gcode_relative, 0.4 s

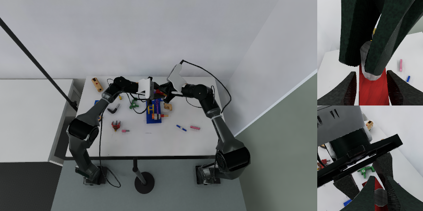R 343 -61 340, 46 72 -52, 87 -48 11, 17. L 353 -62 287, 9 -91 -40, -98 0 -22, 39. Camera -120 -36 980, 50 -1 -87, 0 -100 1

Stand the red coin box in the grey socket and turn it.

T1 G91 G1 X0.0 Y-0.4 Z-1.0 A-0.1 B0.1 C0.0 S0.0
T2 G91 G1 X-1.8 Y14.3 Z6.0 A0.0 B0.0 C0.0 S40.7
